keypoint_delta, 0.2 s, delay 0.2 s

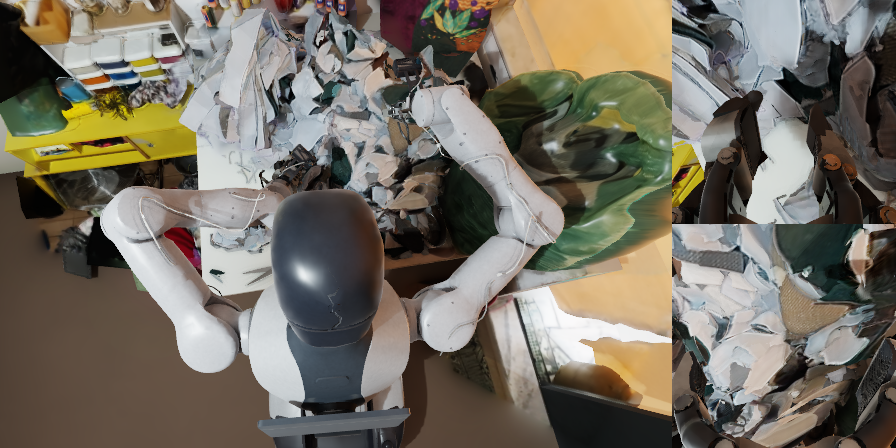R 189 812 595, -13 81 57, 98 2 20, 121. L -139 972 509, 16 55 82, 70 52 -48, 31. Camera 1176, -1 95 30, 100 1 0

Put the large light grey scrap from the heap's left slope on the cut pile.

L526518510502491507504475511
